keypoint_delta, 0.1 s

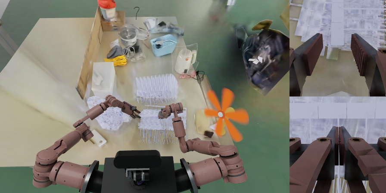R 139 1198 613, -2 95 31, 100 0 7, 1. L -50 1188 635, 61 79 4, 7 0 -100, 38. Camera 1267, 0 82 57, 100 0 0

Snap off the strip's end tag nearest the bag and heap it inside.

R500502499505499500496499499 L509508499500500505502500493
